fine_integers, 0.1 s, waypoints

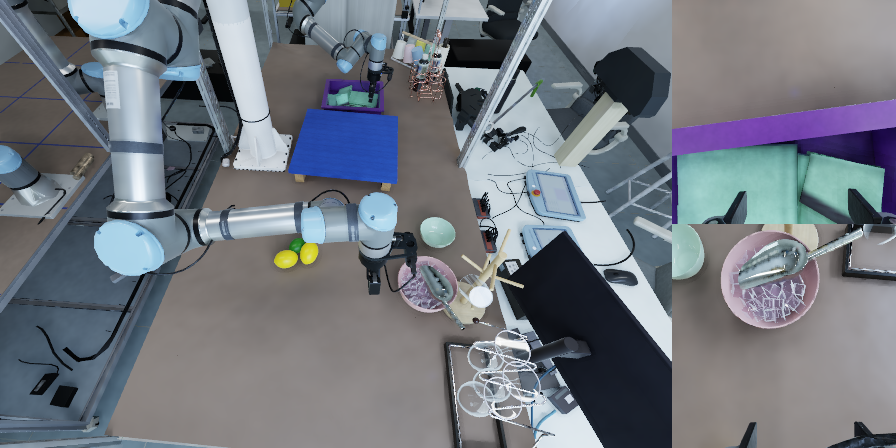R 502 -773 248, 6 0 -100, 6 -100 0, 88. L 533 429 62, -1 1 -100, -13 -99 0, 87. Camera 416 -1127 1000, -3 57 -82, 100 6 1
50211,-77298,24793,-31366,-946,-948,8760,53316,42919,6222,-31292,2009,225,8697

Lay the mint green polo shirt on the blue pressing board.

50212,-77296,24794,-31366,-946,-948,8760,53595,43033,6046,-31298,2039,255,8695
